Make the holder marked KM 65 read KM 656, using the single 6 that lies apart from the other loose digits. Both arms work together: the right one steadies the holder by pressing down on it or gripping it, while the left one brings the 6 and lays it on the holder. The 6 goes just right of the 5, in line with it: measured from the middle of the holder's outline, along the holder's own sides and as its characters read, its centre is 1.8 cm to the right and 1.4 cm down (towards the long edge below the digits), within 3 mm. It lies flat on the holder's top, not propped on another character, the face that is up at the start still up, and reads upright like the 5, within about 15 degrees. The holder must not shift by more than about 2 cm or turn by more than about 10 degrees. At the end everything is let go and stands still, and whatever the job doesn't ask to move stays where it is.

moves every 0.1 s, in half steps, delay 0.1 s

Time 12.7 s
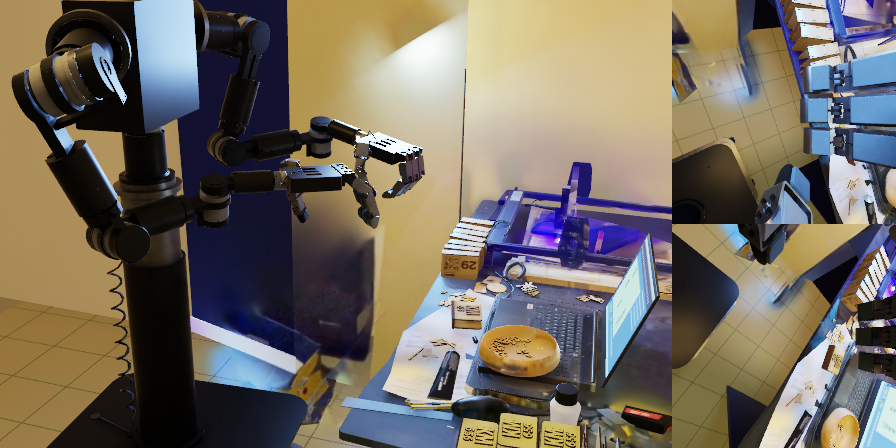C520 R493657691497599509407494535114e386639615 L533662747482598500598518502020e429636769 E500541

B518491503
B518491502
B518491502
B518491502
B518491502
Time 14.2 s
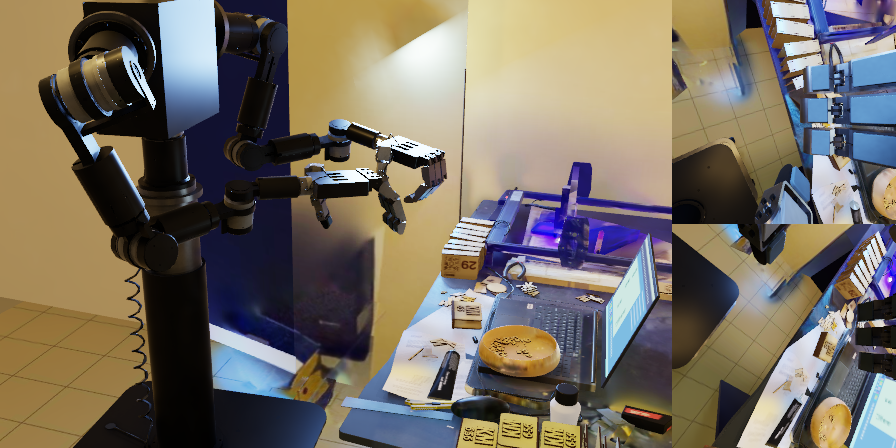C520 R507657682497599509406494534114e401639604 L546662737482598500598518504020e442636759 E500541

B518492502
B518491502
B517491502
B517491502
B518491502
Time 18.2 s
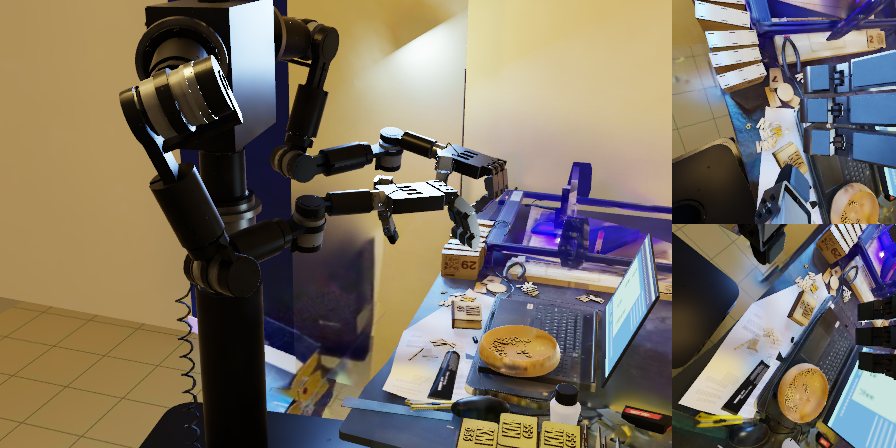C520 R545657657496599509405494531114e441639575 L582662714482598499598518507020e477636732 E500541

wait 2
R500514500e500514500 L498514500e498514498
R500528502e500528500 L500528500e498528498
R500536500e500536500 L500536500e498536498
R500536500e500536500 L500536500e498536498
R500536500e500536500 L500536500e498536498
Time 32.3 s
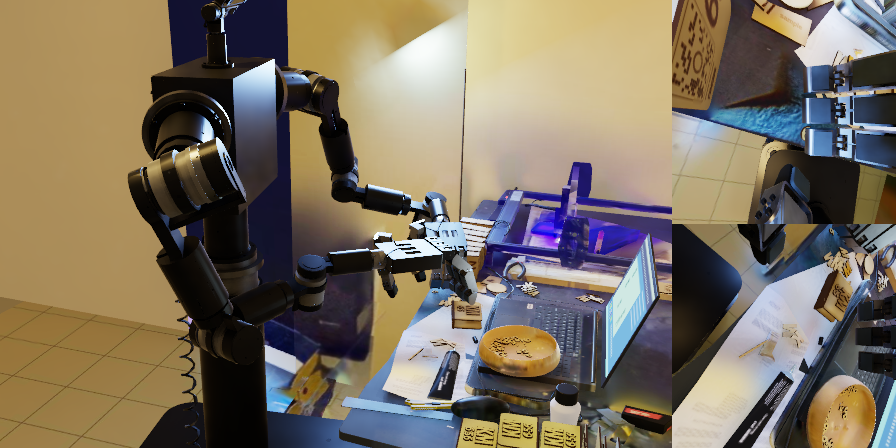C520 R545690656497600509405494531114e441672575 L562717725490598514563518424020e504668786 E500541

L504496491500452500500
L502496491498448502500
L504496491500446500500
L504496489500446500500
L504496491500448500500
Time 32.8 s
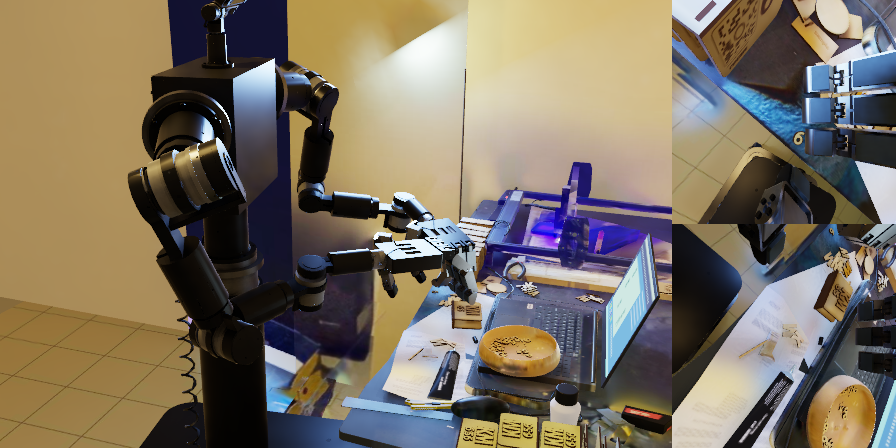C520 R545690656497600509405494531114e441672575 L564715722485598508589517457020e480673779 E500541

L504496491500452500500
L502496491498454500500e420492409
L501498494498468502500e445492428
L501500496500480502500
L502500500500490500500
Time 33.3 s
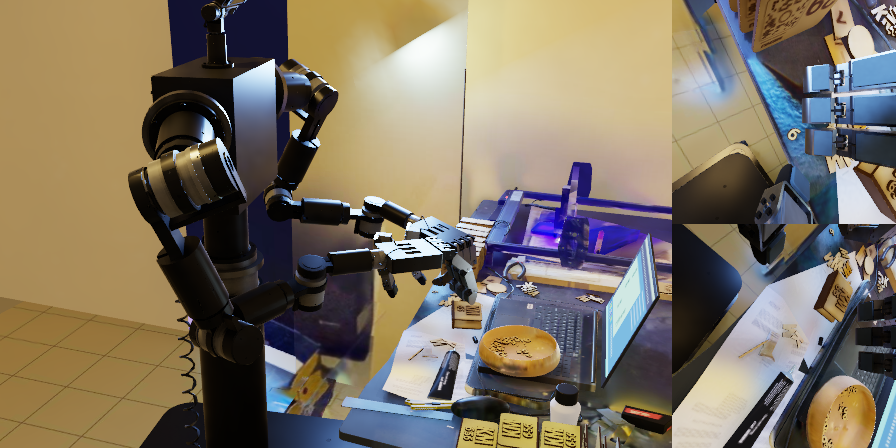C520 R545690657497600509405494531114e441672575 L565714720482598502598518493020e461672761 E500541

hold
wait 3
L500502500
L500504500
L500506502
L500506502
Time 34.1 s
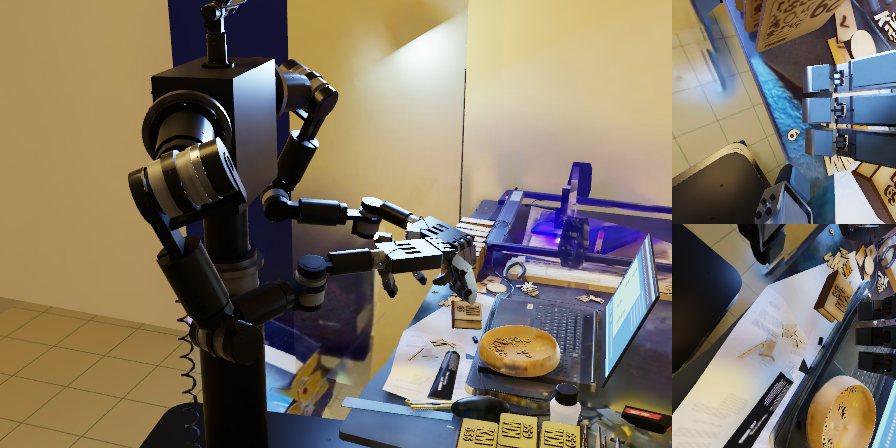C520 R545690657497600509405494531114e441672575 L565714720482598501598518495020e459672759 E500541

L500506500
L500506500
L498506500
L500504502
L500504502
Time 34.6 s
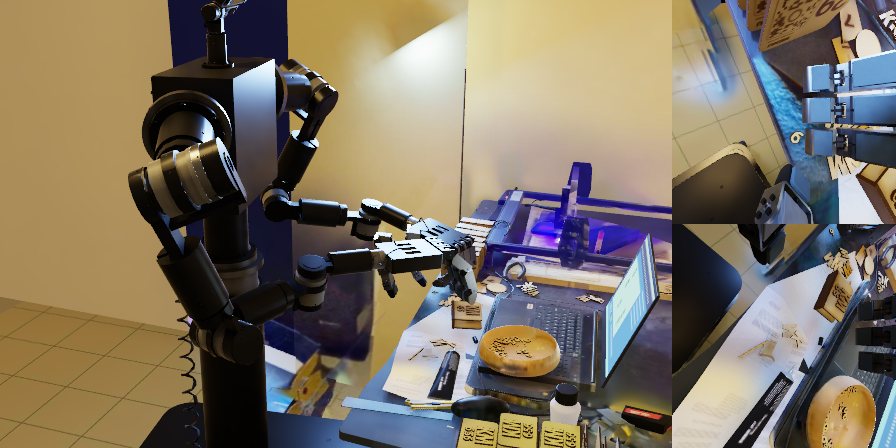C520 R545690657497600509405494531114e441672575 L565715720482598501598518496020e459672759 E500541

L500506500
L500506500
L500506500
L500506500
L500506502
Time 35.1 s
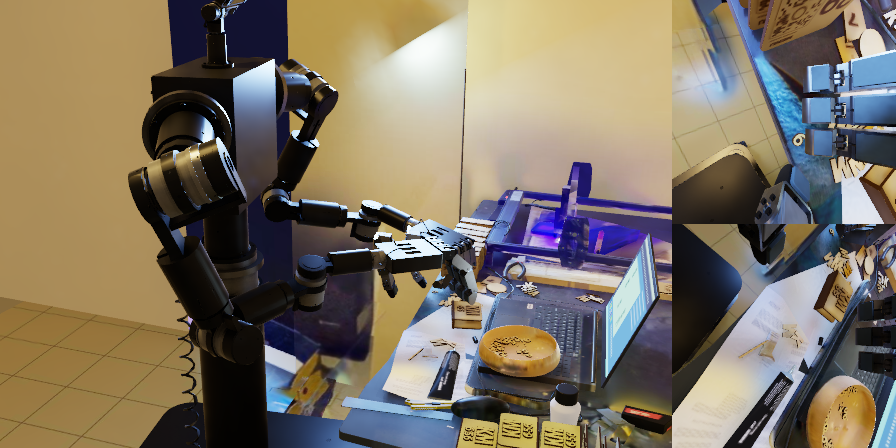C520 R545690657497600509405494531114e441672575 L565717721482598501598518496020e459672759 E500541

L500504502
L500504500
L500506500
L500506500
L498506500
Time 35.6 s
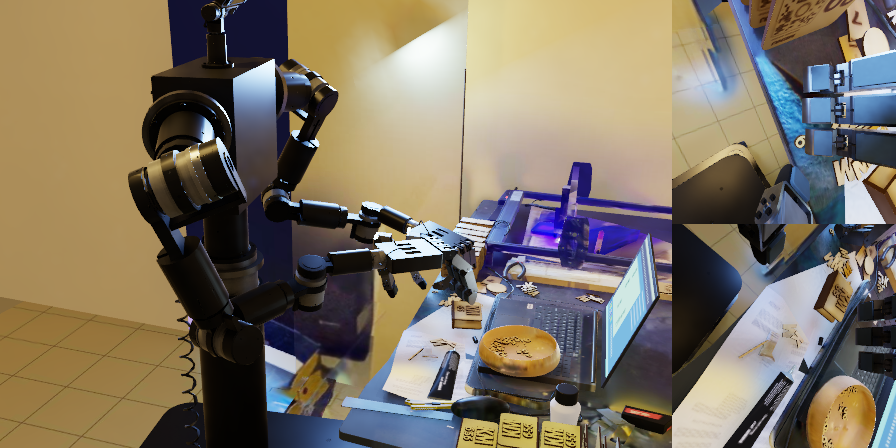C520 R545690657497600509405494531114e441672575 L565718721482598501598518496020e460672759 E500541

L500506500
L500506498
L500504498
L500506500
L500506500
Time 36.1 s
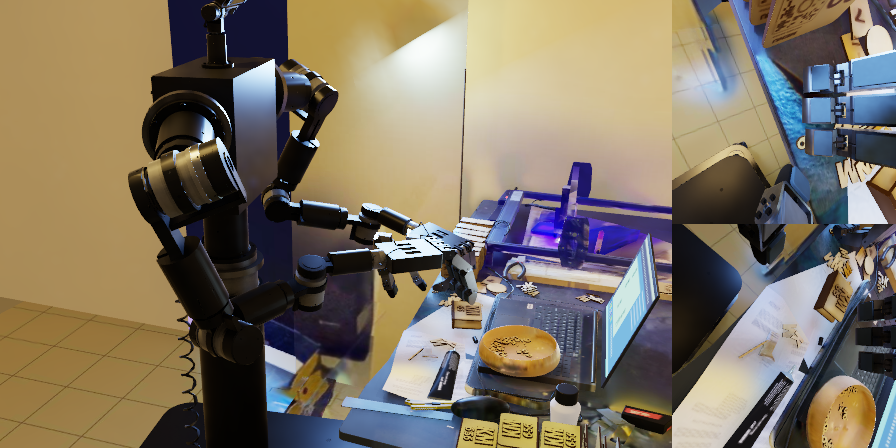C520 R545690657497600509405494531114e441672575 L565719721482598501598518496020e460672759 E500541

L500506498
L500506498
L500504498
L502504498
L502506500
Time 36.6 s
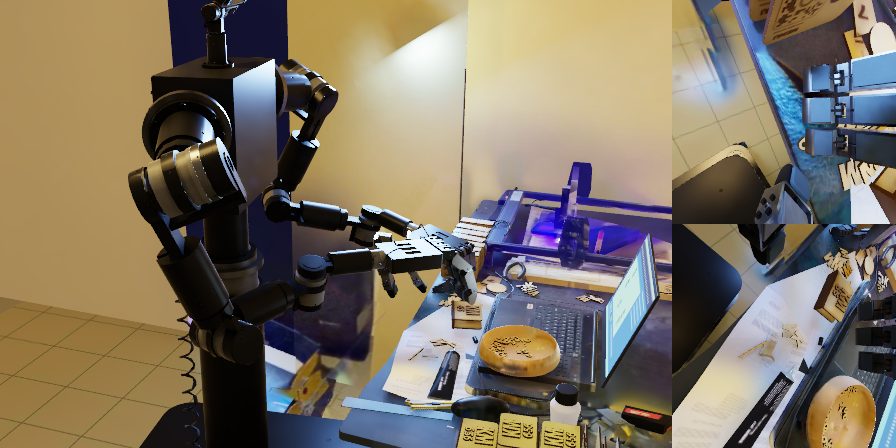C520 R545690657497600509405494531114e441672575 L565720721482598501598518496020e460672758 E500541

L500506500
L500500500
L500500500
hold
hold
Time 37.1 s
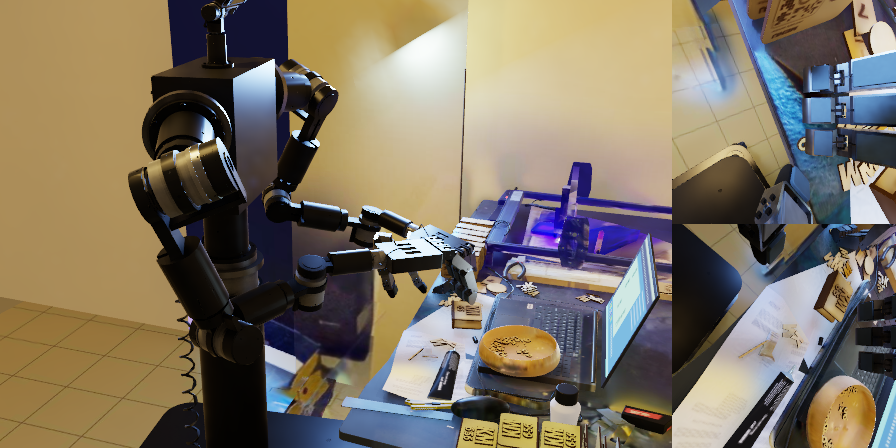C520 R545690657497600509405494531114e441672575 L565720721482598501598518496020e461672759 E500541

hold
L500504500
L497504503500512500500
L495502503502522500500
L497500503502518500500
L497500503500516500500
L497500503500518500500
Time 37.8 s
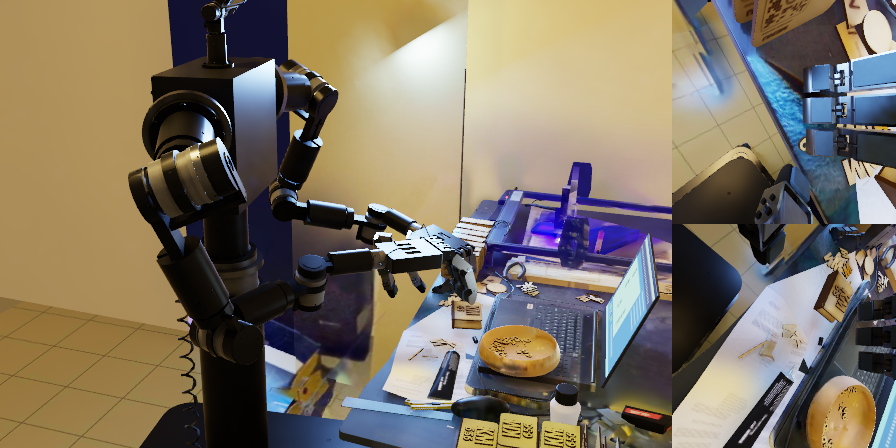C520 R545690657497600509405494531114e442672575 L565720721483598503597517484020e465673765 E500541

L497502505500518500500
L497502505500518500500
L498500502500512500500
L498500502500512500500
L497500503500516500500
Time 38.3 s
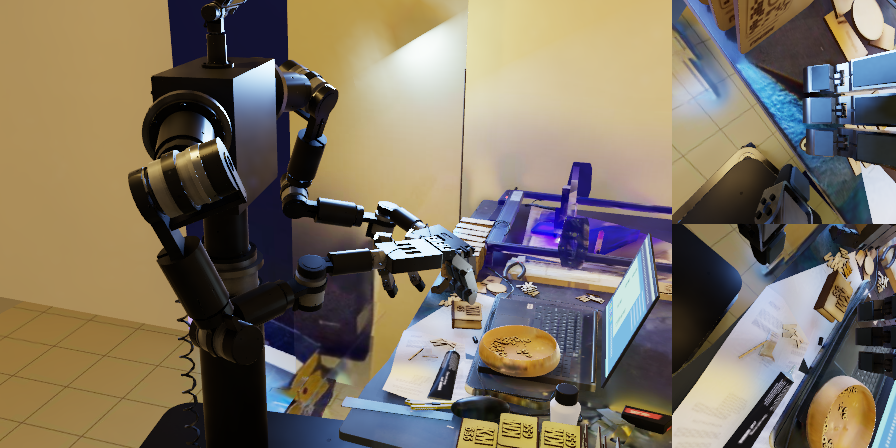C520 R545690657497600509405494531114e442672575 L564720722483598506594518471020e472674772 E500541

L495502503500518500500
L497500503500518500500
L498500502500514500500
L498500502500514500500
L497500503500516500500
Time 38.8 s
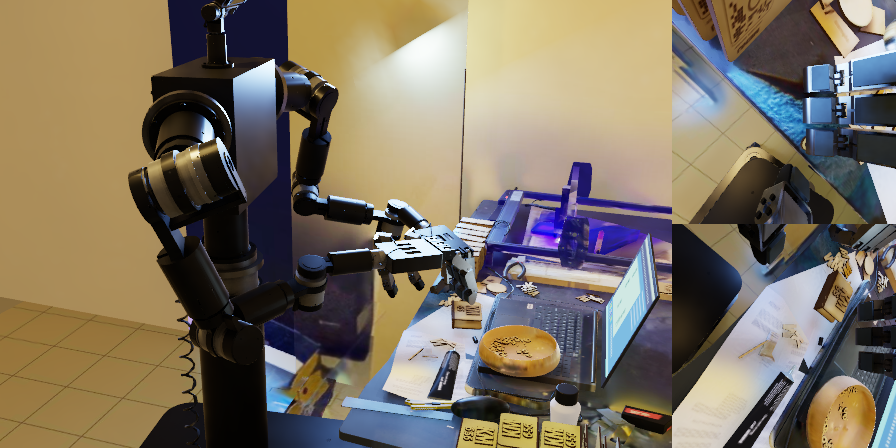C520 R545690657497600509405494531114e442672575 L563720723484598508589518457020e479674777 E500541

L497502503500518500500
L497502503500512500500
hold
hold
hold
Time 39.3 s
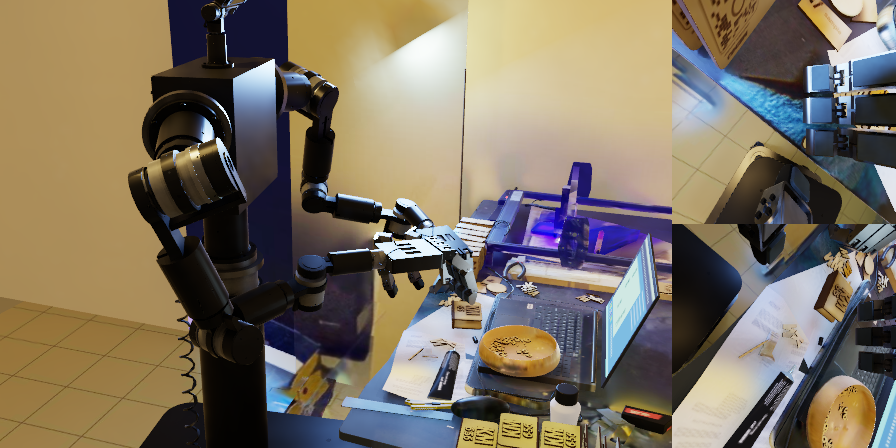C520 R545690657497600509405494531114e441672575 L562720723485598509584518449020e485673780 E500541

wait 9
L500486500
L500472500
L504482499495496495500
L506496501492490490500
L508500500481478480511
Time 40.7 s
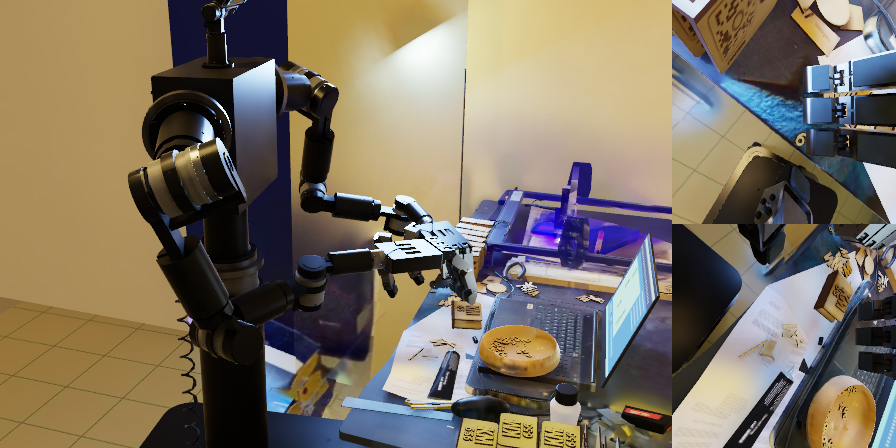C520 R545690656497600509405494531114e441672575 L562717723487599507585515450020e483673779 E500541

L514500499471472472511
L512500497470472474500
L510500498472474475500
L508500498480480484500
L503498497486488491500
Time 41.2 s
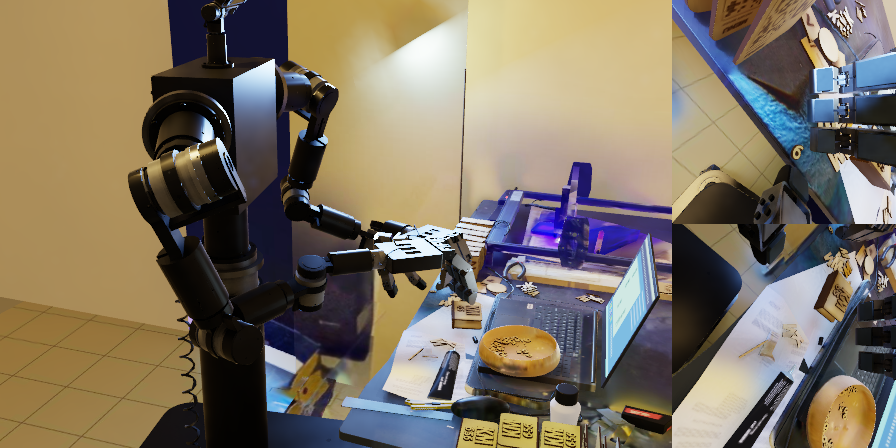C520 R545690656497600509405494531114e441672575 L565718723511598485594485470030e473674767 E500541

L502498500495494495500
hold
hold
hold
hold
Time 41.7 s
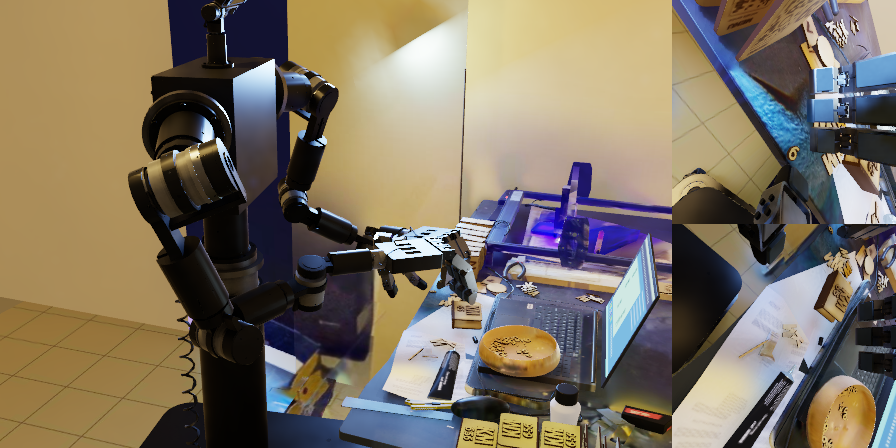C520 R545690657497600509405494531114e441672575 L566717722515597482595480475030e472674764 E500541

L500504500500500500505
L500506498498498500505
L500504498
L500502498
L502504500
L502506500
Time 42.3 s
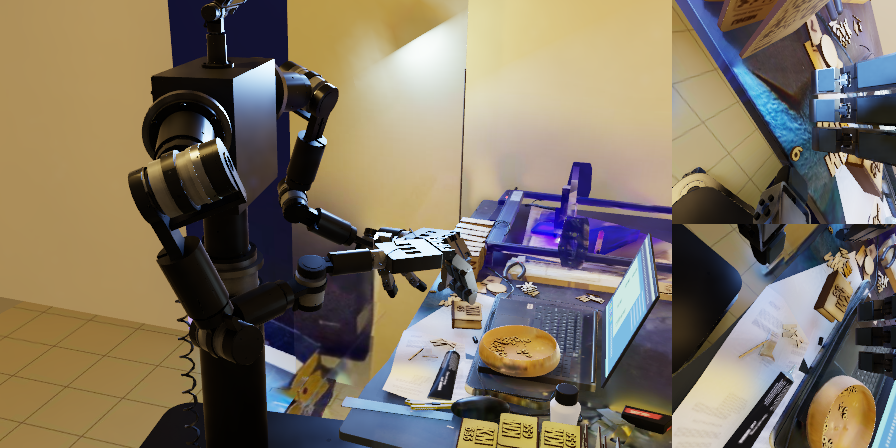C520 R545690657497600509405494531114e441672575 L566718722515597481595481476034e472674764 E500541

L500504500
L500504500
L500506500
L500506500
L500504498
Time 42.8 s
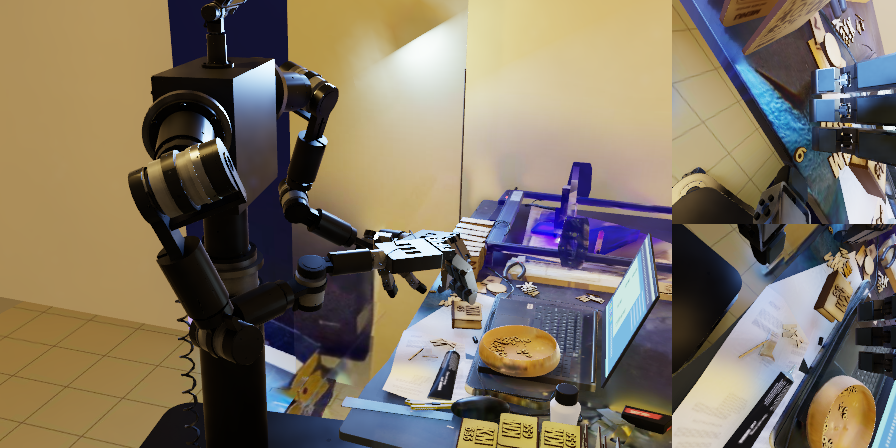C520 R545690657497600509405494531114e441672575 L566720722515597481595481476034e472675763 E500541

L500504498
hold
hold
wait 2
L500502500502498498500
L500504500
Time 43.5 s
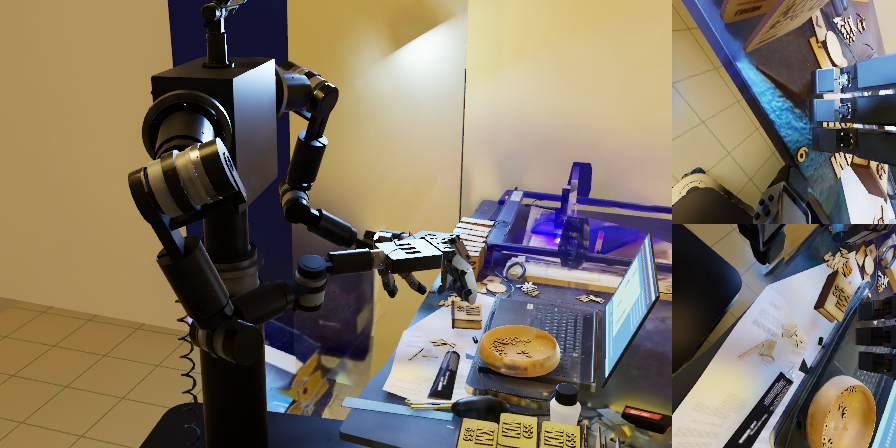C520 R545690657497600509405494531114e441672575 L566720722516597482595480476034e473675763 E500541

L498506500
L500506500
L500506500
L500500500
L500500500
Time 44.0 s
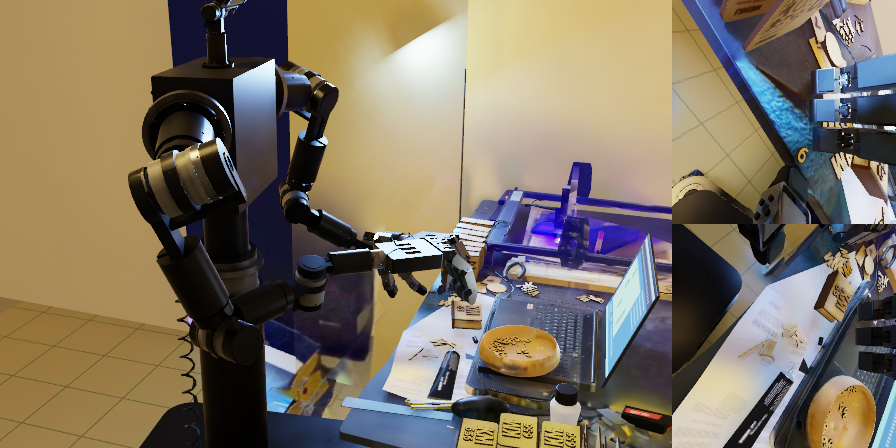C520 R545690657497600509405494531114e441672575 L566720722516597482595480477034e473675763 E500541

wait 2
L498502502500500500495
L497502503500500500495
L497502503
L497500503
hold
